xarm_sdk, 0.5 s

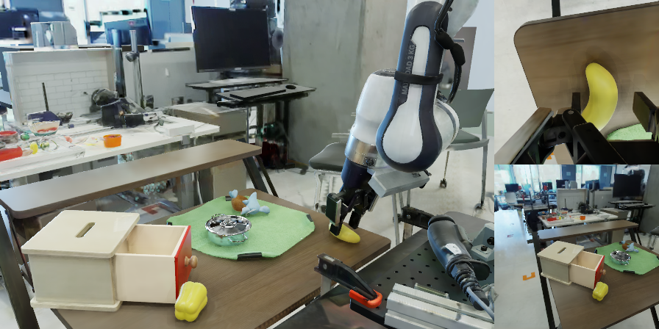R 495 -115 32, 23 -1 -97, 11 99 2, 56. Camera -2 617 448, 71 -64 -30, -67 -74 0
arm.set_servo_cartesian([495.1, -114.9, 32.1, 179.1, 13.2, 173.5])
arm.set_gripper_position(534)

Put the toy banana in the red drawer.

arm.set_servo_cartesian([497.4, -117.0, 18.8, 180.0, 13.6, 174.2])
arm.set_gripper_position(538)
